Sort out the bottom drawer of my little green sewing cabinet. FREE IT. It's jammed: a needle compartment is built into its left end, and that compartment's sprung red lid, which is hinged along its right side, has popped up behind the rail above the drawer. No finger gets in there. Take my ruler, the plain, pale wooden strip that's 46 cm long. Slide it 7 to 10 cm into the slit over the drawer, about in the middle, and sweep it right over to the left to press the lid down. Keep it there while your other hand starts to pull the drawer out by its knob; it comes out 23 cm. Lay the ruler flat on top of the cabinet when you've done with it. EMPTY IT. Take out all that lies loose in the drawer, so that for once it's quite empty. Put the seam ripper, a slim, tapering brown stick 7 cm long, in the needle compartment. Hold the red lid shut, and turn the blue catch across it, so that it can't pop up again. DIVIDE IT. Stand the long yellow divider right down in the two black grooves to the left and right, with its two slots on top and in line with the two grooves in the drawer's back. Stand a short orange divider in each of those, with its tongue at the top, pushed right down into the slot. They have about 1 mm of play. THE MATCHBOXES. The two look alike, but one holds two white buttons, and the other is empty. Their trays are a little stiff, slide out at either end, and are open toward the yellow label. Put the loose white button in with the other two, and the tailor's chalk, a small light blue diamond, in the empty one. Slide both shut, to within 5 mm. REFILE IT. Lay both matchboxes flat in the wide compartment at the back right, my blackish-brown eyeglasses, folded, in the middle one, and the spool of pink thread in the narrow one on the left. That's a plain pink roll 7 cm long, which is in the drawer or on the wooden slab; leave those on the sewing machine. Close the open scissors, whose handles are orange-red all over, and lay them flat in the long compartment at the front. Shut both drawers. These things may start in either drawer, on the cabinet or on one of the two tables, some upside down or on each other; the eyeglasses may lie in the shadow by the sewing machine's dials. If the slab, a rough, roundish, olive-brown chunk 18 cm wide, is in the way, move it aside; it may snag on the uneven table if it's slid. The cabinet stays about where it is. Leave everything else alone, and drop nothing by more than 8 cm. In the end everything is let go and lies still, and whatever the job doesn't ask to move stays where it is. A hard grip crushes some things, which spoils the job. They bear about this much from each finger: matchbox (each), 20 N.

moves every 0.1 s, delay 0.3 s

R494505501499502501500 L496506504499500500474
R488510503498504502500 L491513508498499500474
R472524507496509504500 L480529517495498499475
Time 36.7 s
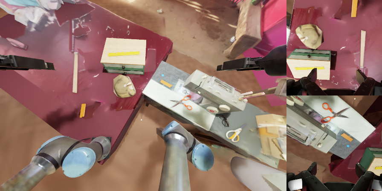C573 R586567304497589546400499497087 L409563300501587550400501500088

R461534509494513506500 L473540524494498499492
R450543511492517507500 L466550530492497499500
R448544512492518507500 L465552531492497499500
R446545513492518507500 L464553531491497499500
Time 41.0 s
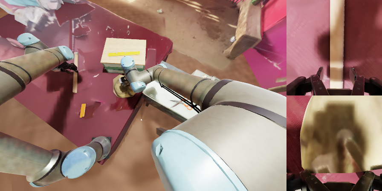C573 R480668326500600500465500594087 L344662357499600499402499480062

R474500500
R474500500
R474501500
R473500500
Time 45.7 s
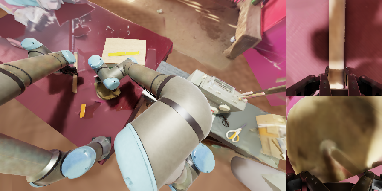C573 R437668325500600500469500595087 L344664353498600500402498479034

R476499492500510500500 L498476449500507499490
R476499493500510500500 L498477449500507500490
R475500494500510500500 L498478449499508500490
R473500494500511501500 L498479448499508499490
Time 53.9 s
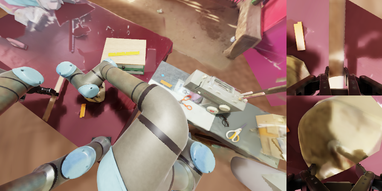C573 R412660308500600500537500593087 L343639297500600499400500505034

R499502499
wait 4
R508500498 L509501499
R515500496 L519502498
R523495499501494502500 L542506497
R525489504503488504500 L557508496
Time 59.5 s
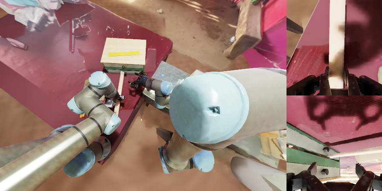C573 R478642335426547548445500416087 L452655290497600495400498506034

L500500509
L500501509
L501500509
L500500509
L500500509
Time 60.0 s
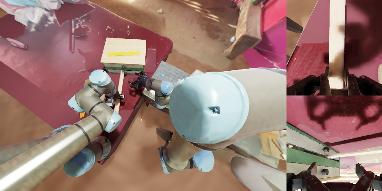C573 R478642335426547548445500416087 L453655293497600495400498506034

L500500510
L501499512
L501500513
L501500520
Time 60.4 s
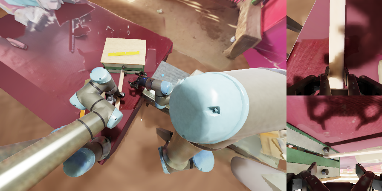C573 R478642335426547548445500416087 L453655296498600495400498506034

L501500525
L501500529
L500501528
L500501528
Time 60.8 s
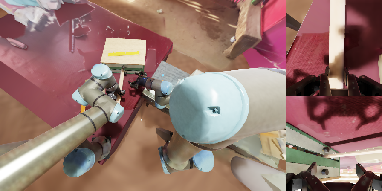C573 R478642335426547548445500416087 L453655303498600495400498506034

L499500528
R497503504495504498460 L488500519
R494506508490507496460 L478500511
R487510515481516492460 L471501503
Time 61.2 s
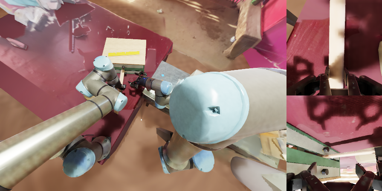C573 R478642335426547548445500416087 L454655313498600495400498506034

R483513520476521489475 L471500501
R480513523474528488492 L471500500
R481514524476529488500 L471500501
R481514523479532488500 L471501501
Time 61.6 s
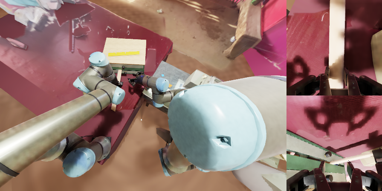C573 R474646340439563548431489428046 L445655316498600495400498506034

R481515523482532487500 L470500501
R482518521485533487500 L470500501
R483518521488532487500 L470500501
R485520518492528489500 L475501500
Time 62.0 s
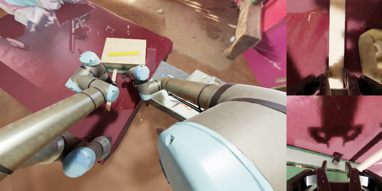C573 R468651349470584546408486465044 L435655316498600495400498506034

R487521515495523490500 L480500500
R493523507497512495500 L489500500
R497521502499505498500 L495500500
R500514498500500500460
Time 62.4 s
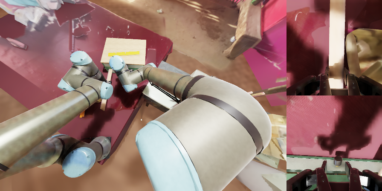C573 R462657356499591541400498502044 L425655317498600495400498506034

R500508499500500499460
R499503499499499499460
R499503499499499500473
R500503499499500500477
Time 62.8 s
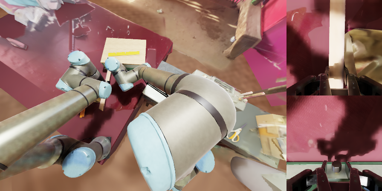C573 R462662357502591541400500506027 L424655317498600495400498506034

R500503499500500500477
R500503499499500500477
R500503499
R500503499
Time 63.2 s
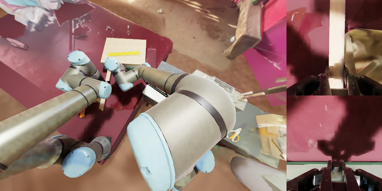C573 R462662357502591541400500506023 L424655317498600495400498506034

R500503499
R500503499
R500503499
R500503499
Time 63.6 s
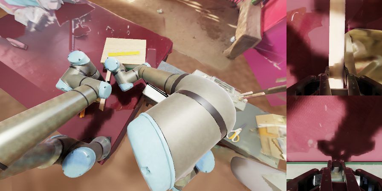C573 R462662357502591541400500506023 L424655317497600495400498506034

R500503499
R500503499
R500503499
R500503499
R500503499
R500503499
R500503499
R500503499
R500503499
R500503499
R500503499
R500503494
R499503489
R499503483
R499503481
R499503480
R499503481
R499503475
R498503468
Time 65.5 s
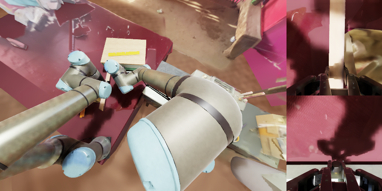C573 R461662351502591541400499506023 L424655317497600495400498506034

R498503461 L499500491
R498503460 L499500482
R498503459 L498500467
R497503459 L499500460
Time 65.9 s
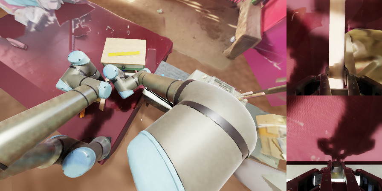C573 R461662342502591541400499506023 L424655316497600495400498506034

R497503458 L498500455
R497503458 L499500456
R497503458 L498499456
R497503459 L498499455
